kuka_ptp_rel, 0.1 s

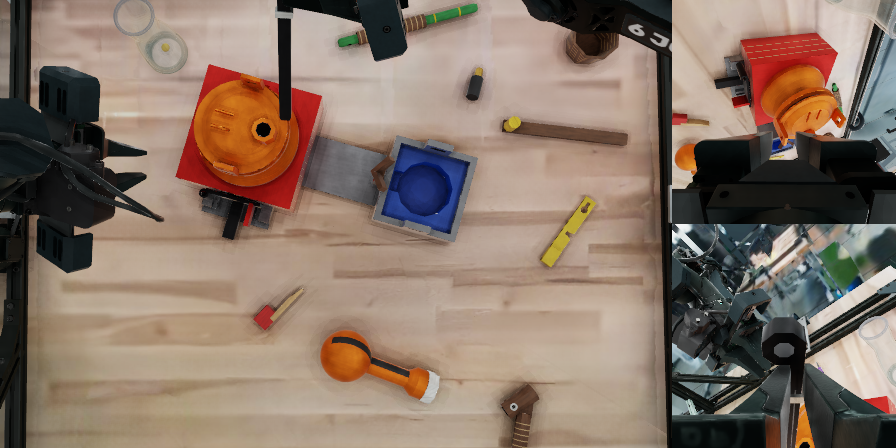R joints -35 109 90 -1 -45 27, 219 41 308, -17 96 -23, 77 -1 -63, 7. L joints 21 56 52 -49 0 38, 85 217 205, 20 -60 -77, 91 -17 37, 21. Camera -4 4 865, 4 1 -100, -1 -100 -1

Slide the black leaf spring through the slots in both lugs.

R: PTP_REL {A1 -1.30, A2 3.52, A3 -0.03, A4 5.51, A5 -0.01, A6 7.90}
R: GRIP(0.0)
L: PTP_REL {A1 -0.63, A2 -0.05, A3 0.01, A4 -0.05, A5 -0.65, A6 -0.53}
L: GRIP(22.1)
